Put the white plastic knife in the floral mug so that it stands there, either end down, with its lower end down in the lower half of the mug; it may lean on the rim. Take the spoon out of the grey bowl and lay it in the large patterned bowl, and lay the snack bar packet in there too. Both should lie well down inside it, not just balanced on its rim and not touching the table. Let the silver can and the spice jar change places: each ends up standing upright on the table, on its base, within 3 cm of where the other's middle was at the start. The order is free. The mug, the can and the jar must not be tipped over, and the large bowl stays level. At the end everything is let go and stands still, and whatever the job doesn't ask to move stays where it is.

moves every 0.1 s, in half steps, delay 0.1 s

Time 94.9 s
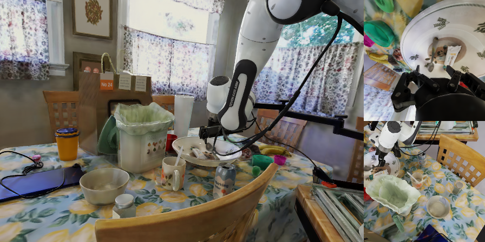C513 R545573493513584552403522489088e566449380

R518448461495500496500
R520476465495500493500
R521492470495500493500
R517496475498500493500
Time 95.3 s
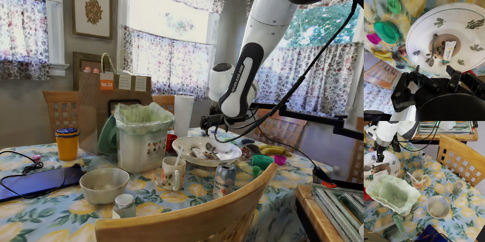C513 R545567491513585551403521489088e570442377

R517494478498500493500
R515494478
R513492480
R515492481
R515492481
R515492481
R515492481
R515492481
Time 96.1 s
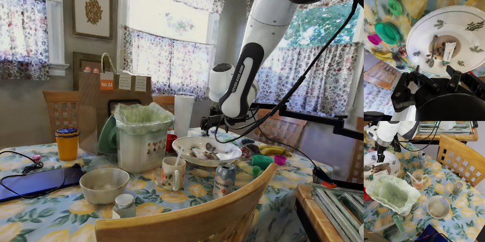C513 R546568491513585551403522488088e570442376

R511492483
R508492486
R505494491
R504498495
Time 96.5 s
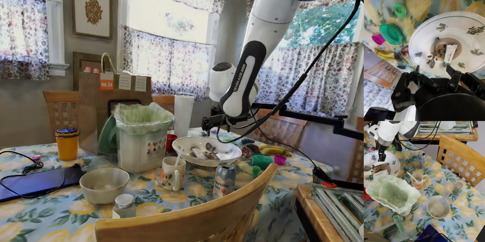C513 R547567489515585550404524487088e570441375

hold
hold
hold
hold
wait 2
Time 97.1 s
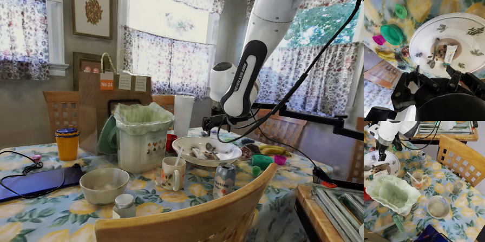C513 R548567488515585550404524488088e571441375

hold
hold
hold
hold
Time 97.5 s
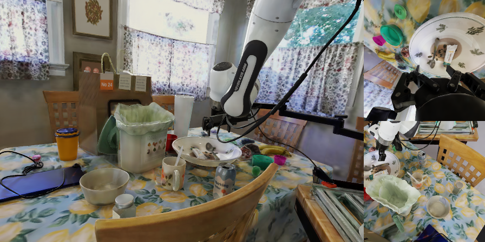C513 R547567488515585550404524489088e571441375

hold
hold
hold
hold
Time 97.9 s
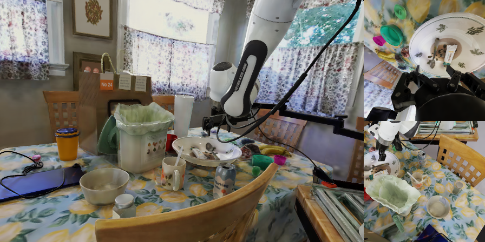C513 R547567488515585550404524489088e571441375

done
